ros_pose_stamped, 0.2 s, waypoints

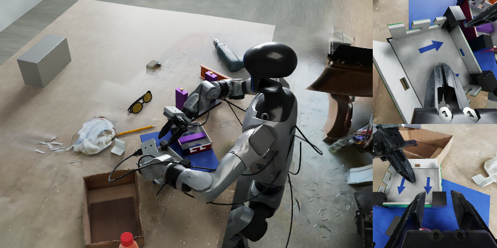R 317 64 113, 39 74 -55, 88 -47 -1, 39. L 288 144 76, 14 -72 -68, -78 -50 37, 0. Camera -112 938 1047, 28 -70 -66, -93 -38 0
right_pose: {position: {x: 0.3171, y: 0.0642, z: 0.1135}, orientation: {x: -0.755, y: -0.451, z: -0.405, w: 0.250}}
right_gripper: {position: 0.0392}
left_pose: {position: {x: 0.2884, y: 0.1435, z: 0.0761}, orientation: {x: 0.834, y: -0.376, z: 0.232, w: 0.329}}
left_gripper: {position: 0.0000}

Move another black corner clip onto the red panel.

right_pose: {position: {x: 0.3201, y: 0.0658, z: 0.1005}, orientation: {x: -0.753, y: -0.448, z: -0.411, w: 0.251}}
right_gripper: {position: 0.0341}
left_pose: {position: {x: 0.2859, y: 0.1476, z: 0.0664}, orientation: {x: 0.844, y: -0.365, z: 0.222, w: 0.323}}
